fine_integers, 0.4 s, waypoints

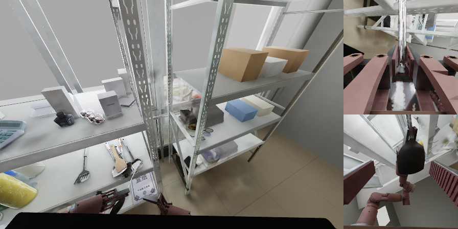R 202 119 227, 27 96 -3, -52 12 -85, 81. L 267 223 174, 54 -68 -50, 36 -35 86, 14. Base. Camera 58 -1 811, 79 1 -61, 1 -100 0
20208,11856,22674,-14664,6555,2219,8140,26723,22349,17382,19698,7629,3587,1358,0,0,0

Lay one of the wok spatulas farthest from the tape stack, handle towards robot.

20203,11853,22681,-14667,6549,2220,8140,19365,18540,23742,17718,8270,202,0,-1,0,0
